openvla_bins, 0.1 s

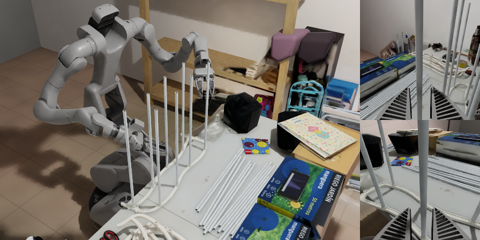R -75 141 1808, 86 37 34, 8 57 -82, 36. L 124 -114 1811, 6 81 -59, -100 3 -5, 35. Base. Camera 1246, 0 -83 -56

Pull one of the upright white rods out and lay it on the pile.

130 130 129 128 128 128 68 129 129 126 129 128 128 69 128 128 128
